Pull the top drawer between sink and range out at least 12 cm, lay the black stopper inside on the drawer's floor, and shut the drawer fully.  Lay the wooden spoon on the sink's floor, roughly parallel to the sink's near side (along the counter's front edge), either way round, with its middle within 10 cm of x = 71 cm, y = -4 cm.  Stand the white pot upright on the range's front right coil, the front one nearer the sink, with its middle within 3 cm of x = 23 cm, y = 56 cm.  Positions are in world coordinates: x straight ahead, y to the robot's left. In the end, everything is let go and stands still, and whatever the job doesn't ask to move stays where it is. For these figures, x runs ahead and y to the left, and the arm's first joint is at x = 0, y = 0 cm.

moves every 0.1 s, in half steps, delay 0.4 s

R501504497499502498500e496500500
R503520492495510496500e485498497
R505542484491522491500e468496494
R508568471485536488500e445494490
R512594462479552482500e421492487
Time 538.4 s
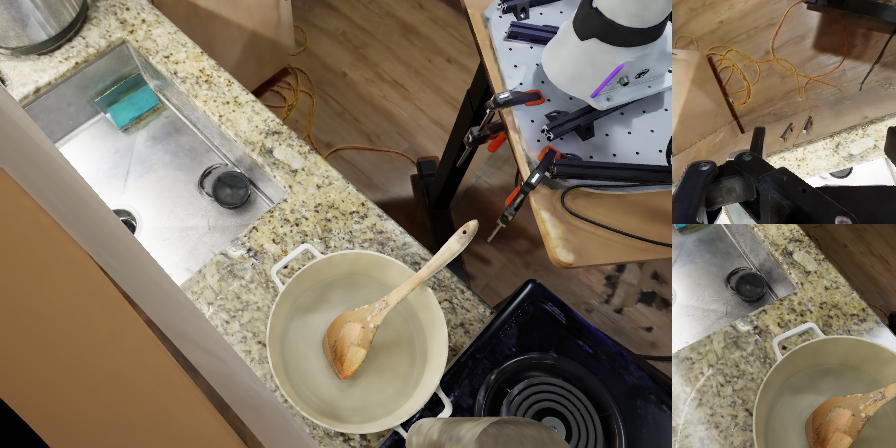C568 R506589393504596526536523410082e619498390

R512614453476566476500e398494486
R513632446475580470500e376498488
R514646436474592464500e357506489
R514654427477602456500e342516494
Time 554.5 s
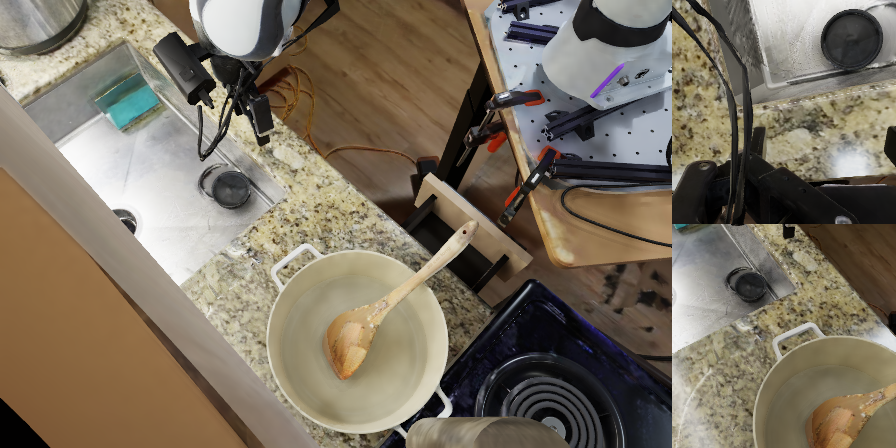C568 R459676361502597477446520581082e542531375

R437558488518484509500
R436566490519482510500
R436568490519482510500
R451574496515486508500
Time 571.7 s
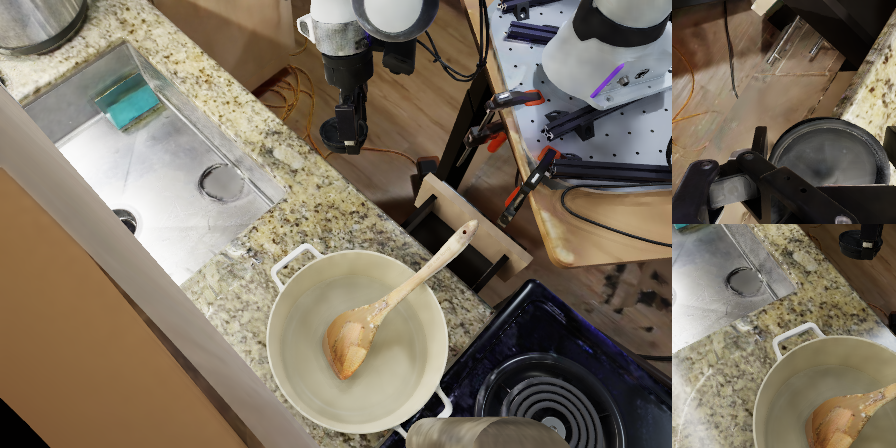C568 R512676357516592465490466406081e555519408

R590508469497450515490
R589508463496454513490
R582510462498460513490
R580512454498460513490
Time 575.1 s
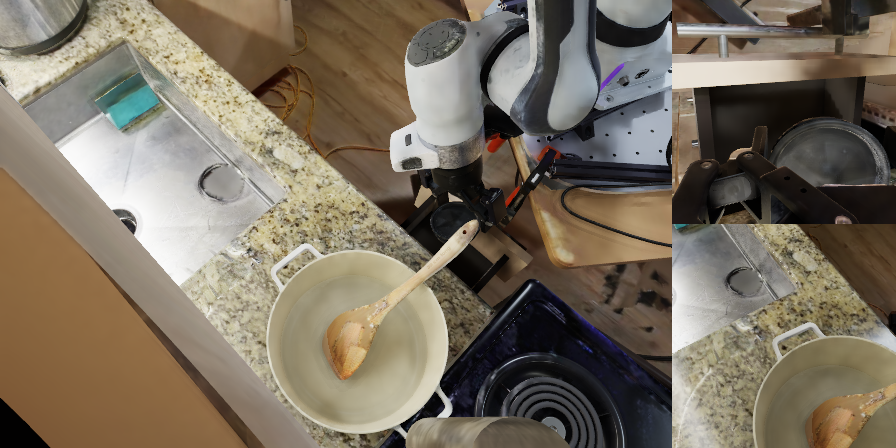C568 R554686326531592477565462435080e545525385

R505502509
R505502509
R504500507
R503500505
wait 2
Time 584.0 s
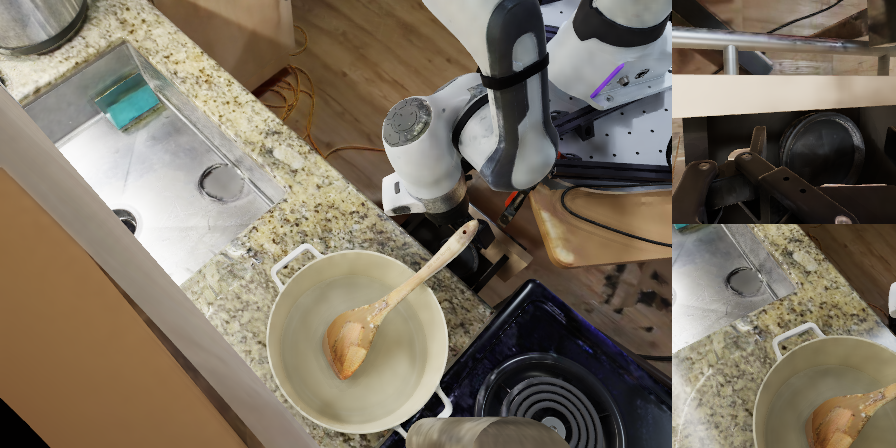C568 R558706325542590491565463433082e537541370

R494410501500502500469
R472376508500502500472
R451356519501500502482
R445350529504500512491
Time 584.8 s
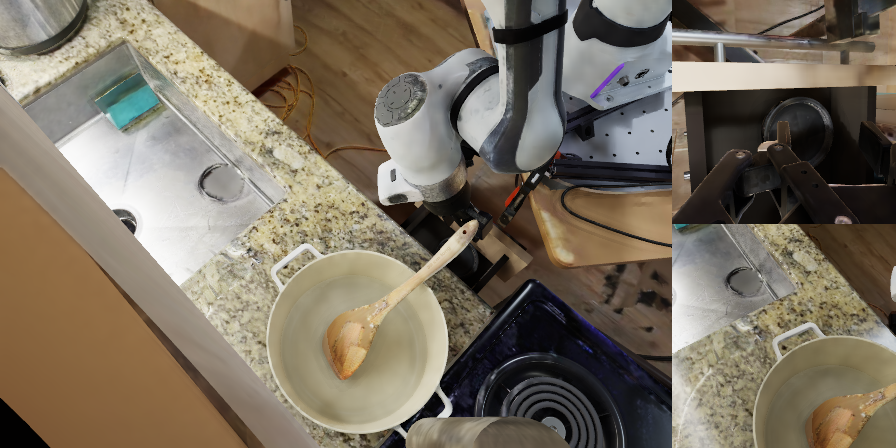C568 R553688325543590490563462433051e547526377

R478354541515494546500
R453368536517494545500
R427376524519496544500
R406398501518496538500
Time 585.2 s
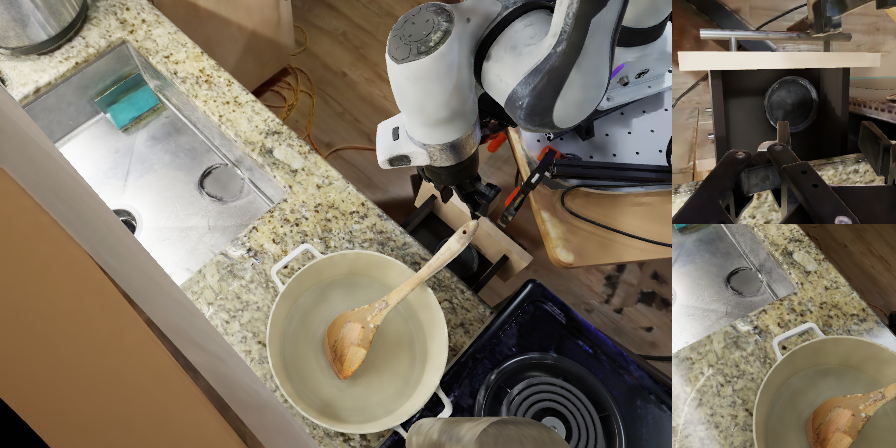C568 R550666325531594490566471431051e571508379

R405420473512498528500
R411442454509500518500
R412460435506504508500
R415470418504506500500
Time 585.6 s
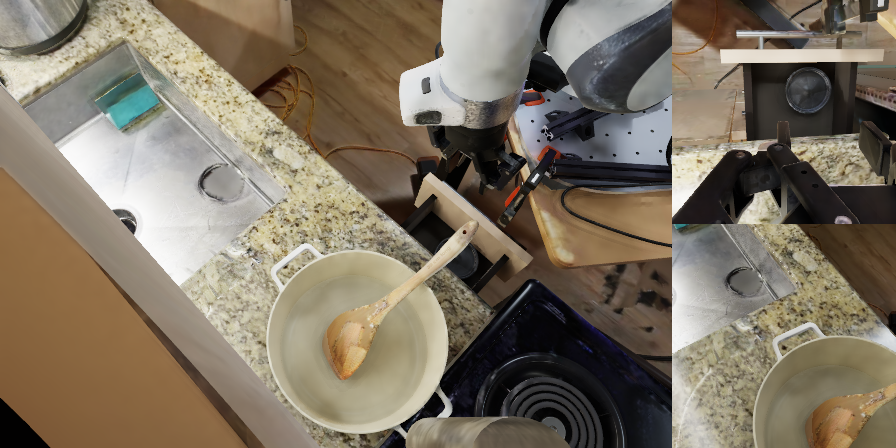C568 R544650330514599499570490430051e601499372

R422478406500506496500
R431484385496508488500
R440488371494510485500
R445494364493512481500
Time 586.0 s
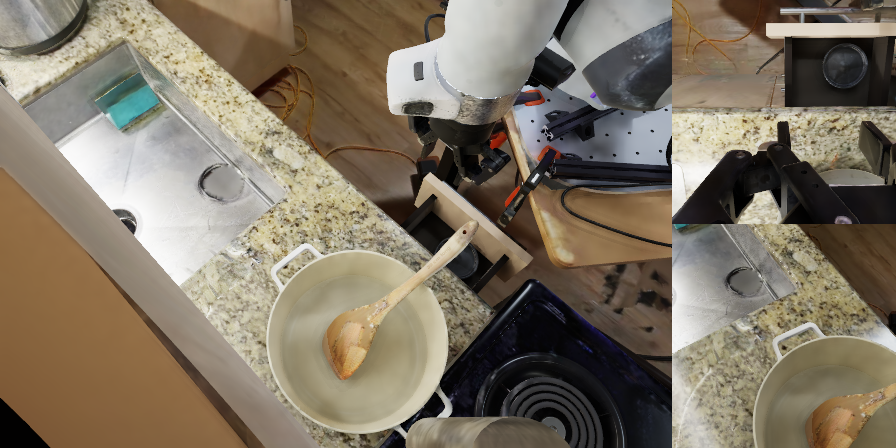C568 R533643327504599510569504428051e604500371

R453506362493512481500
R459518366495512482500
R468526374496508484500
R473526401498506488500
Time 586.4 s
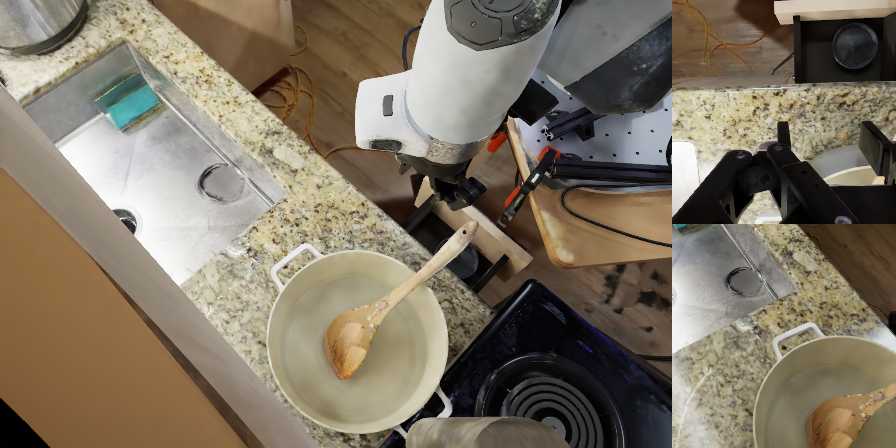C568 R525640316506599514567507426051e585502376

R476530415497504490500
R477532426497502495500
R478532432
R481532438
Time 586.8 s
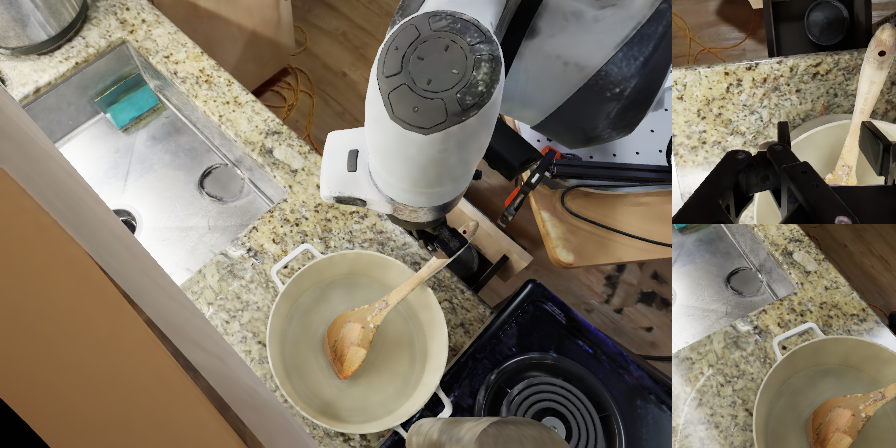C568 R522641302513598514563503422051e566509378

R483528446
R482526453
R481524456
R482524457
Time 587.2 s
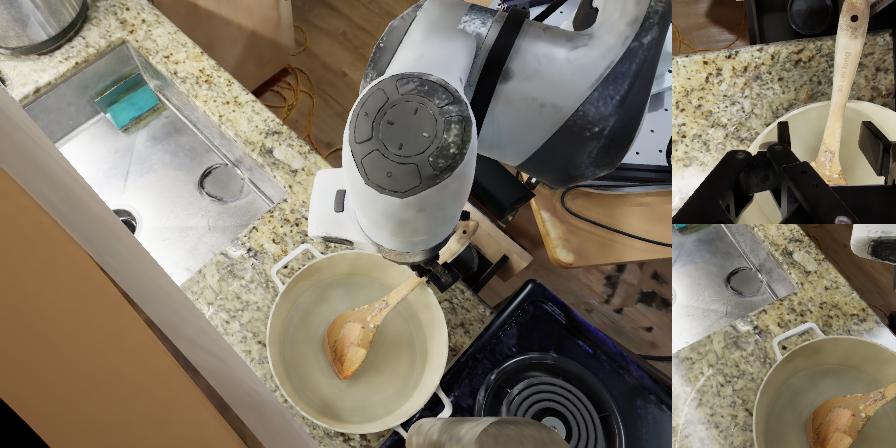C568 R521644295515598514562502421051e559514376

R483524459
R483524459
R484522465
R485520472
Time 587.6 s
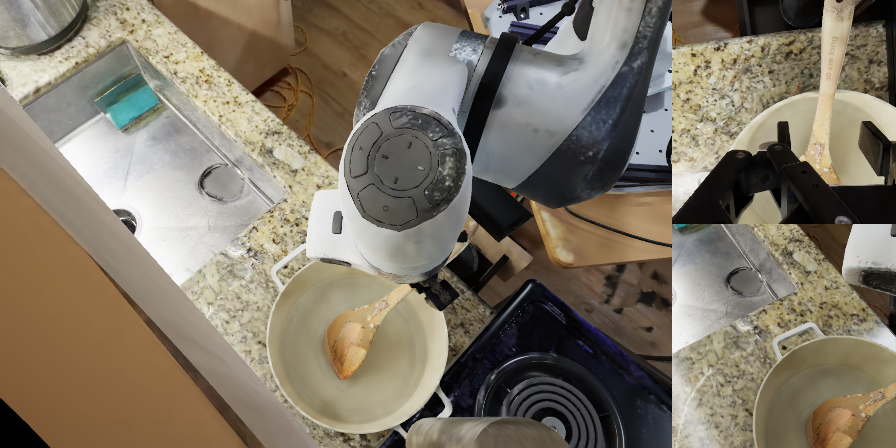C568 R521645291516598514562501421051e556516374

R485518476
R484516479
R484516479
R484516479
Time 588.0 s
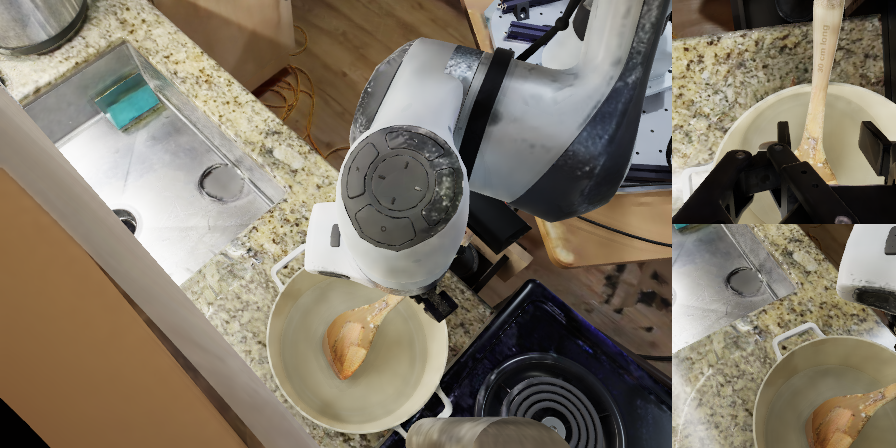C568 R521646289516598514562501421051e555518373

R490514480
R492512484
R493510486
R491510487
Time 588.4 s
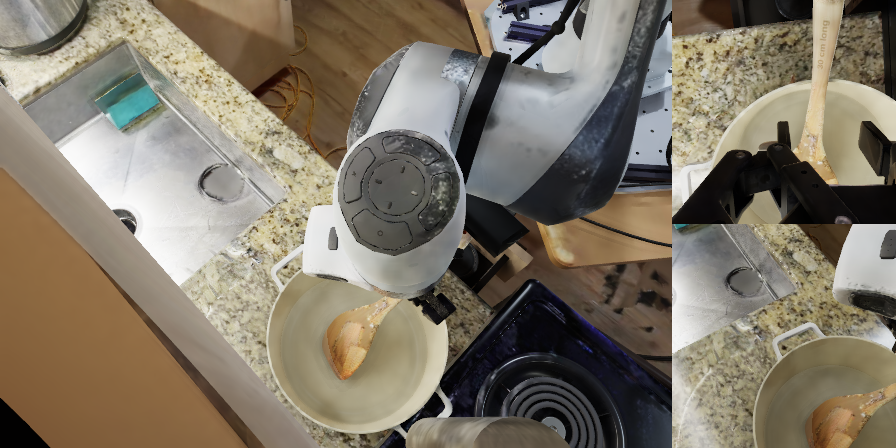C568 R520647288516598513562501422051e554518372

R491510487
R494510488
R494508489
R495508491
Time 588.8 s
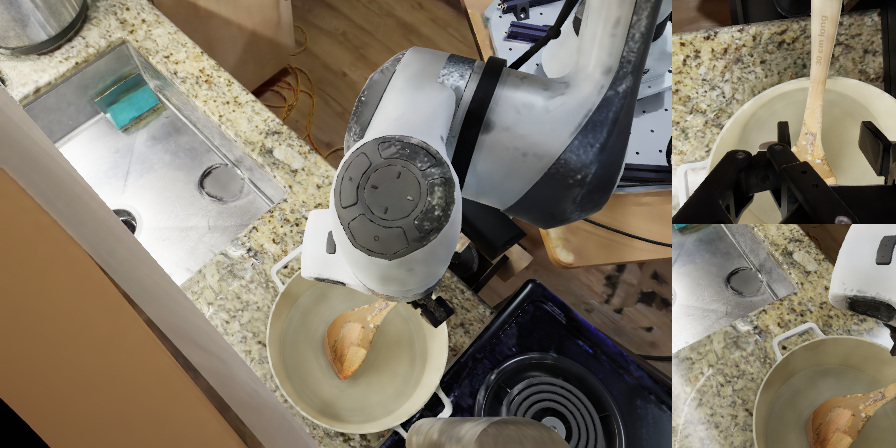C568 R520647288516598513562501422051e553519372

R496506493
R497504495
R496502497
hold
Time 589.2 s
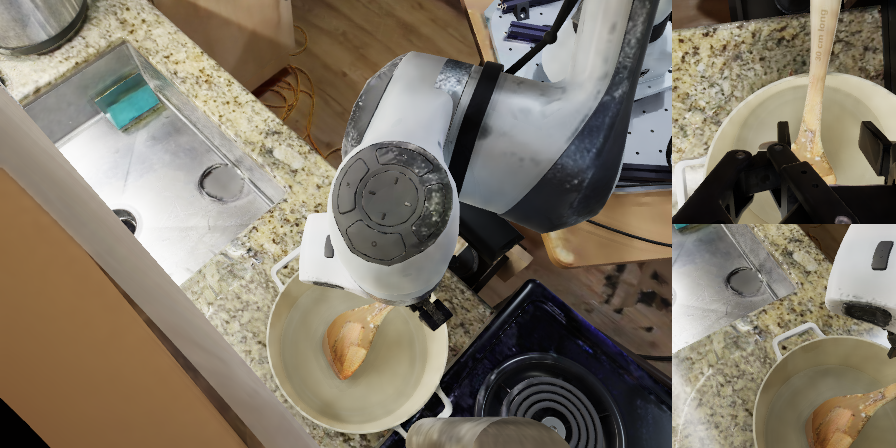C568 R519648287516598513562501422051e553520371

hold
hold
hold
R505524502
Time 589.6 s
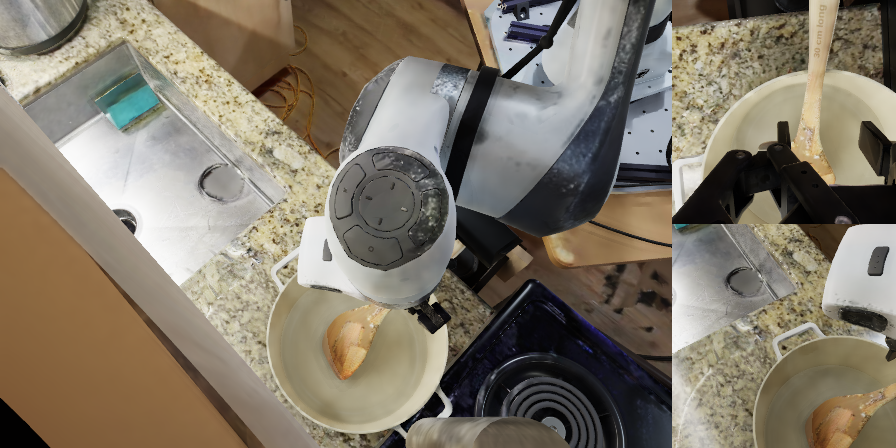C568 R519648286516598513562500422051e552521371

R511548503500498500500
R515568503499496498500
R519574501
R517562498
R512552498
R510542497
R508534498
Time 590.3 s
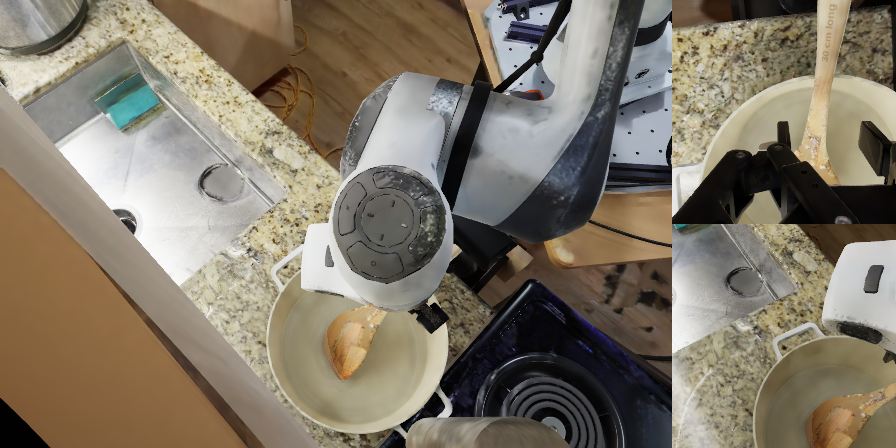C568 R520655288516597516564502423051e550523370

R508526498
R508522498
R508520498
R508522498
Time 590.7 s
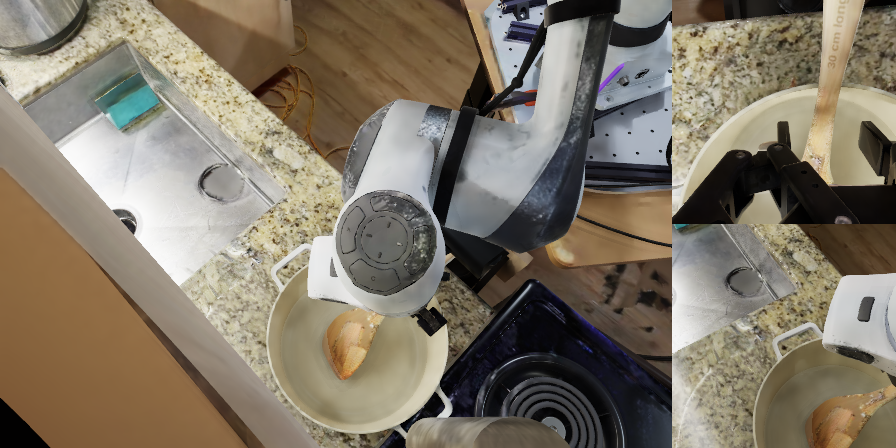C568 R521662288517597516564501423051e547527368

R508518498
R507516496
R507516496
R507512496
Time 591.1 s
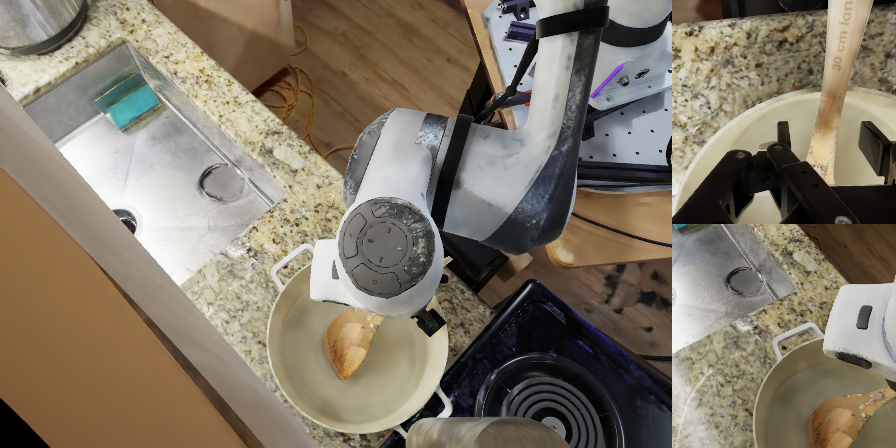C568 R522665289517597516564501423051e546528367

R507508496
R507506496
R504504495
R504502495495500503460
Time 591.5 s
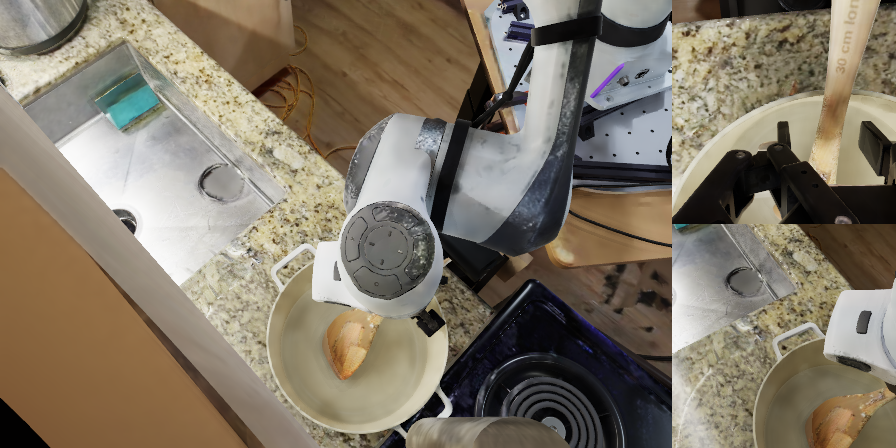C568 R522667289517597516564501423051e545529367

R504502495495500503460
R504502495495500503460
R504502495495500503462
R504502495495500503472
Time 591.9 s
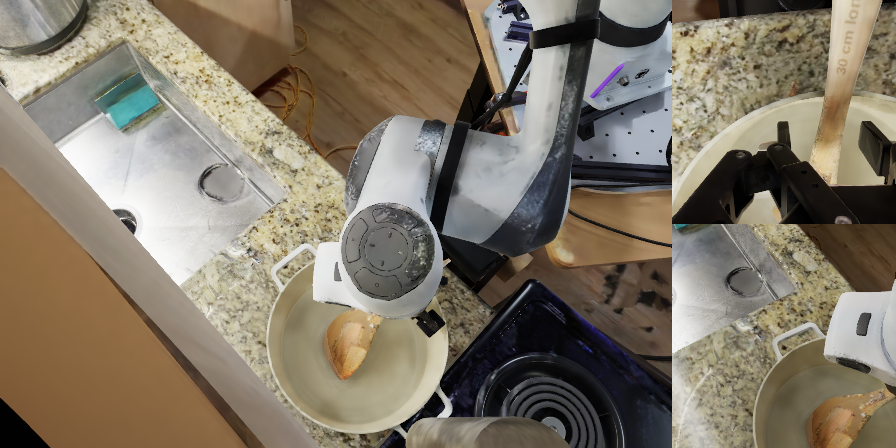C568 R522668289517597516564501423048e545529367

R504502500496500502481
R505500502496500502483
R505500506500500500483
R505500509500500500483
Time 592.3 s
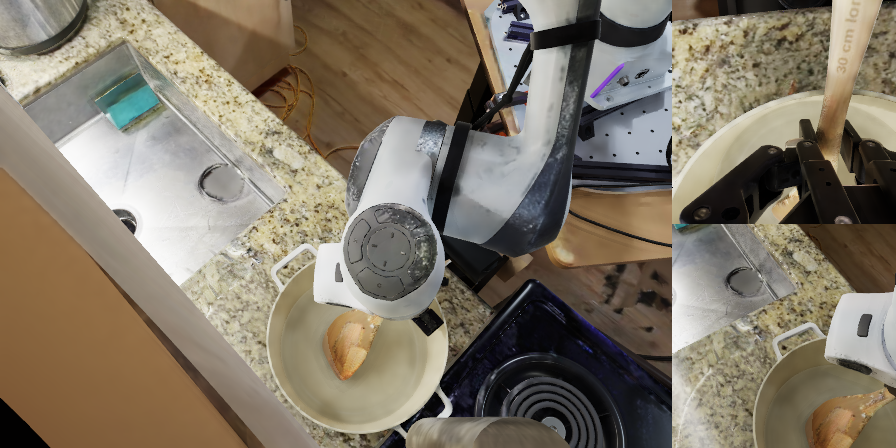C568 R522668288516598515564501423018e545529367

R505500509
R505498509
R505498509
R505498509
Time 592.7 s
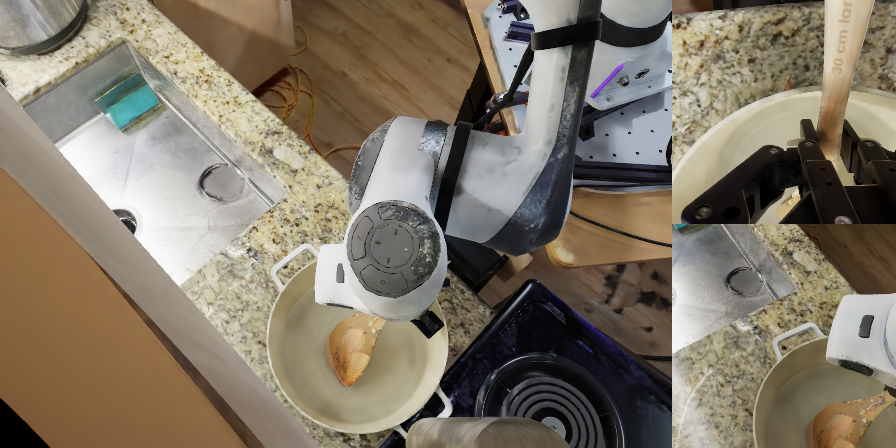C568 R522668287516598513564500423017e545529367

R505498509
R505498509
R505498509
R505498509
R505500509
R505500509
R504500507
R504500507
R504500507
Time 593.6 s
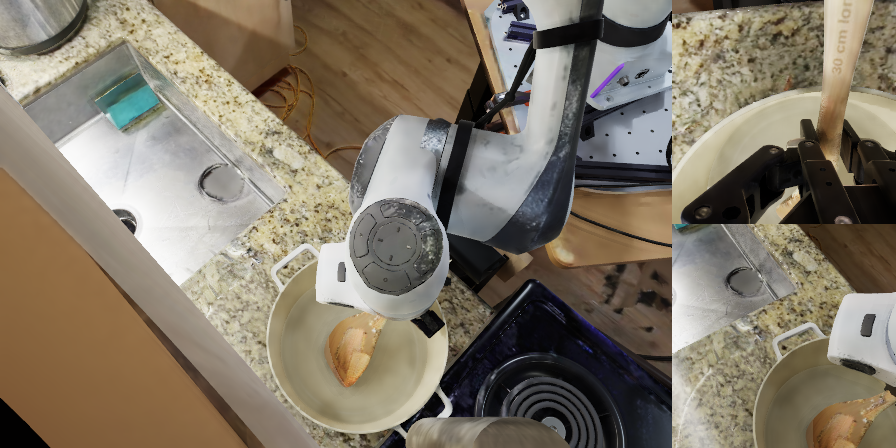C568 R522668287515598513564500423017e546529367

R504500507
R504500507
R504500507
R504500507
R503500505
R503502505
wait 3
R500470500489500510490
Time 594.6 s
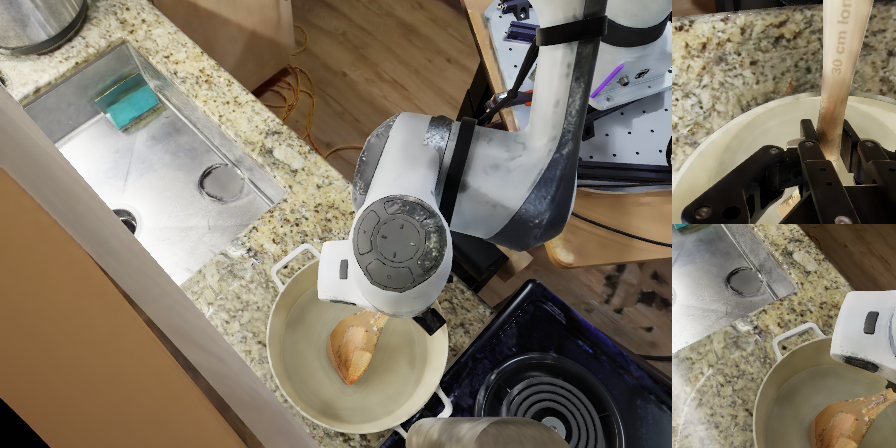C568 R523668288515598513564501424017e546528367

R499440498478500523490
R496412497471500535490
R492386497467500544490
R480382508469502548490
R468388517470504547490
R450412533481512537490
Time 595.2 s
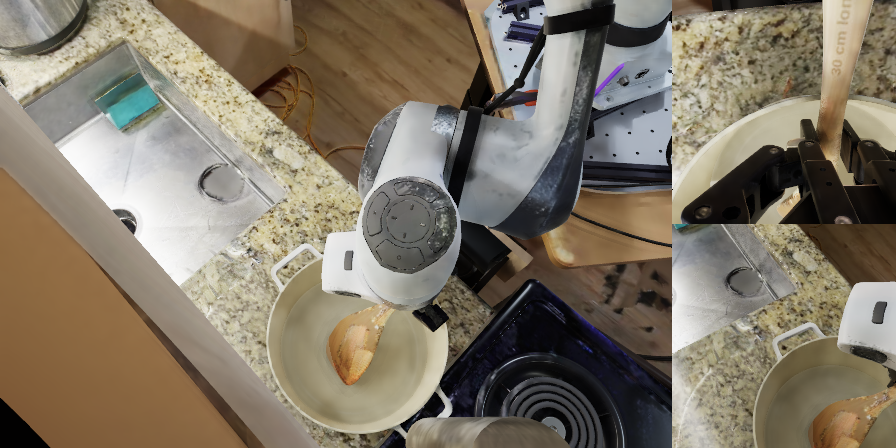C568 R523665288510599506564498423017e551523370

R433434544489520526490
R421452543493524517490
R412464539493526513490
R409472534494526510490
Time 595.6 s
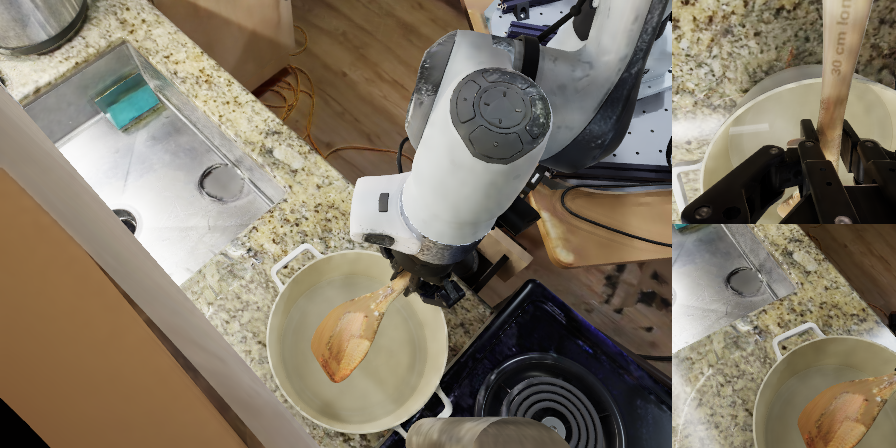C568 R520652291491599492561499421017e563512374

R408478532493526508490
R424478515493518508490
R421476512493518508490
R416476512493520508490
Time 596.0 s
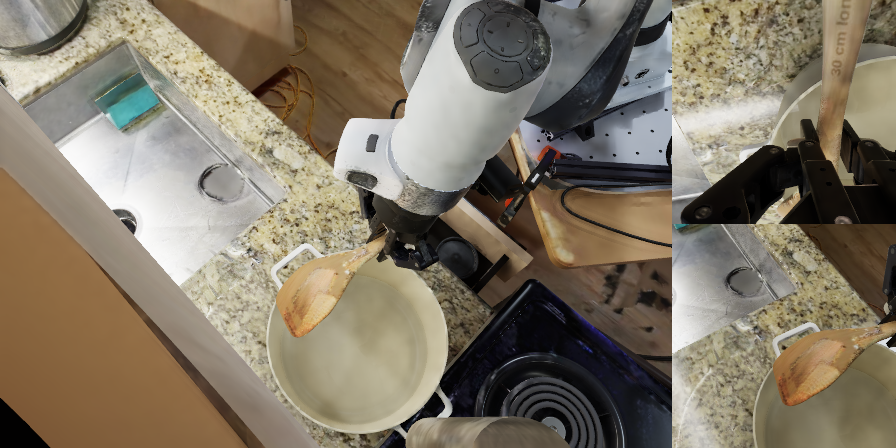C568 R511649301485599494551502414017e569508377

R405476518495524507490
R417480509495518507490
R414482513497520506490
R412486517497522506490
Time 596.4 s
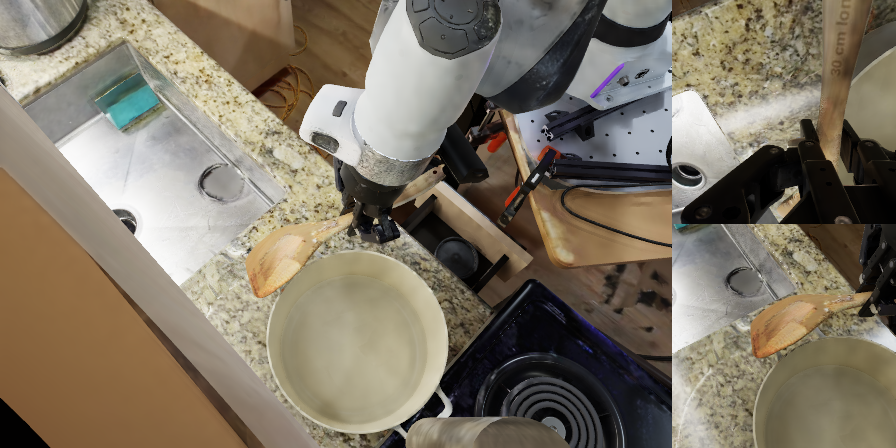C568 R501649310483598496538503408017e568508379

R404490523497524506490
R417492514497518504490
R413494516499518503490
R411496519499520503490
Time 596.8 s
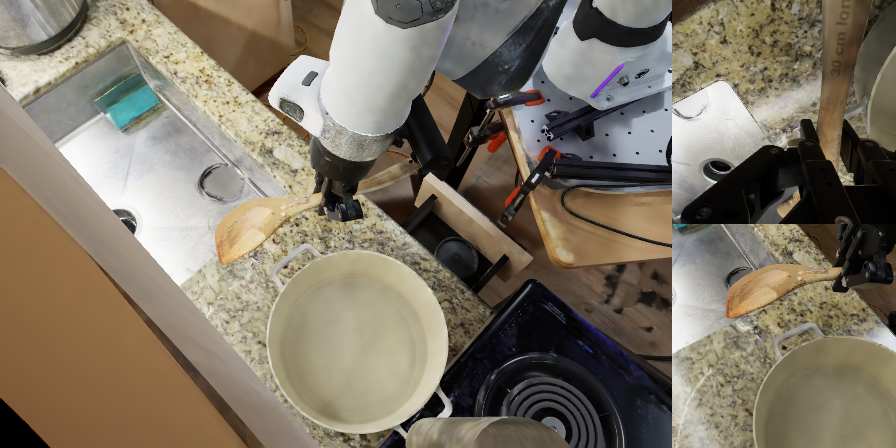C568 R493647316480598497528503404017e567508380

R400496525499524503490
R413496516499518503490
R410498518499520503490
R407498521499522503490
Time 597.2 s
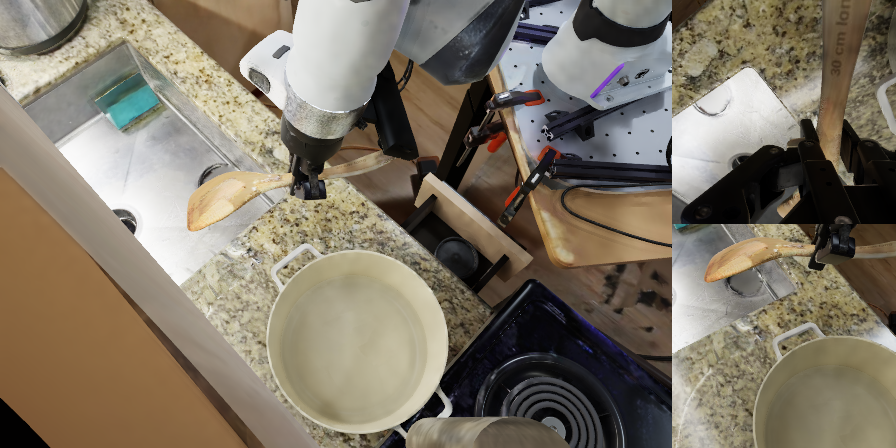C568 R482647324478598499514502401017e565509382

R399498528499524503490
R413498518499518503490
R410502518499520503490
R406506519499522503490
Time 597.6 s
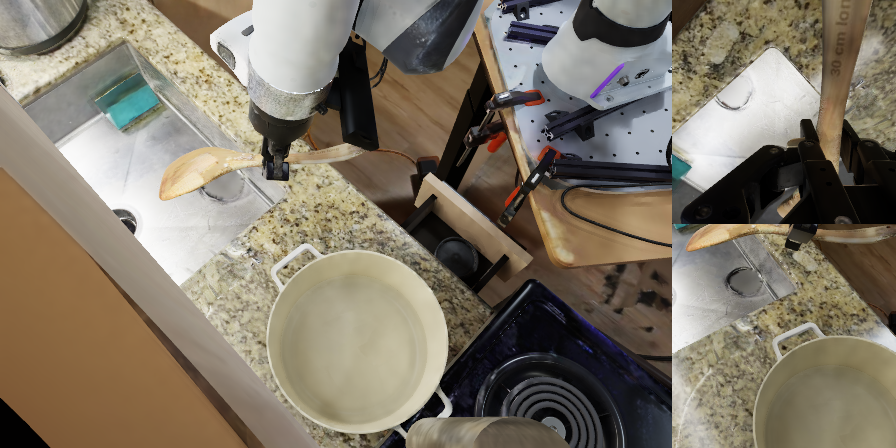C568 R473646332478597502502503400017e561511383

R398508524499526503490
R410508513499520503490
R407514512499522503490
R404518511499526503490
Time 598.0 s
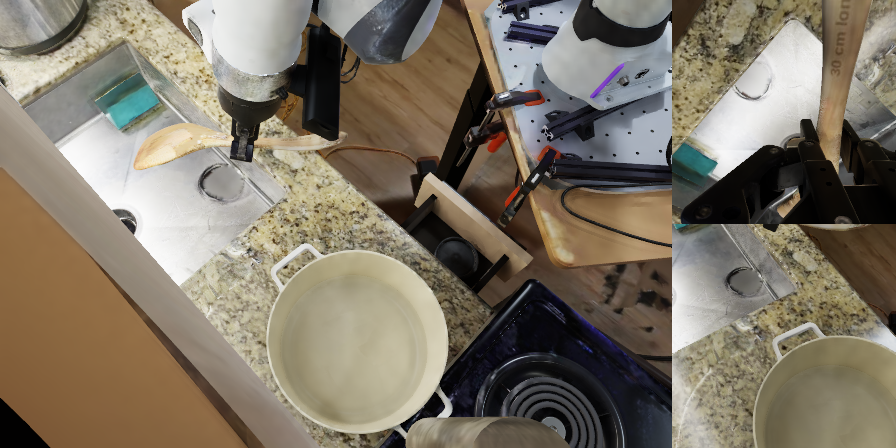C568 R463647339477597505490503400017e557514385

R396522516500530504490
R389528517500534504490
R387532516502534504490
R386536514502534504490
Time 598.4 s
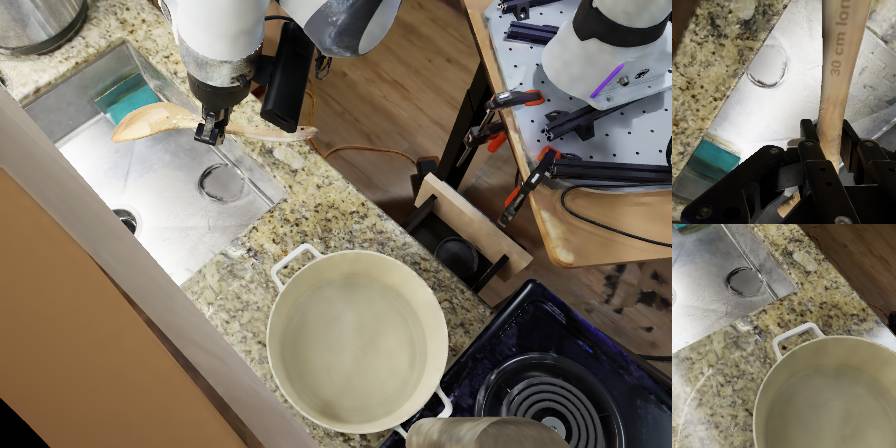C568 R454648345477597507479502402017e553517386

R410530500501524502490
R410534500499526503490
R409538502499530503490
R403540508499532503490
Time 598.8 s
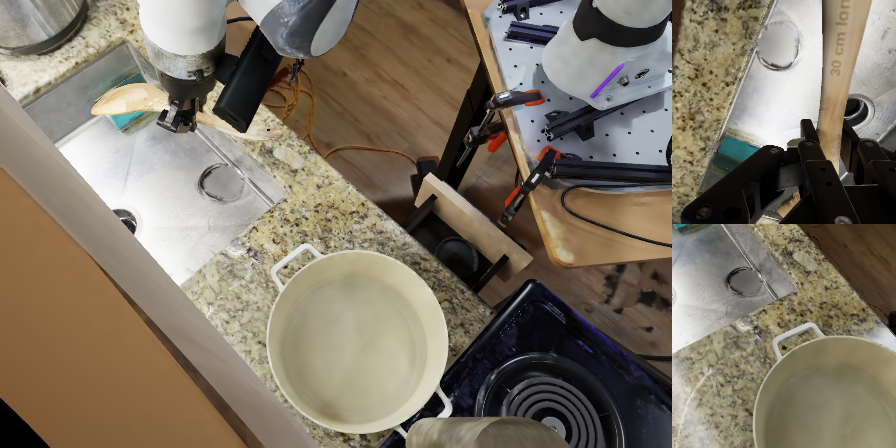C568 R441651353477596512460502408017e546524385

R405556504501534502490
R408572501501536502490
R421574491501530502490
R436586481499526503490
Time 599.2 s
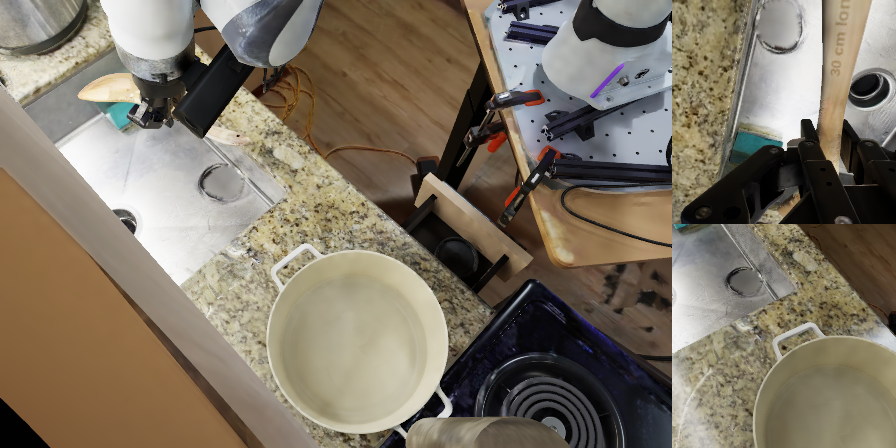C568 R432655358477596516448501415017e540532384

R450594477499524503490
R458600475499522503490
R466604473501520502490
R471606470501520502490
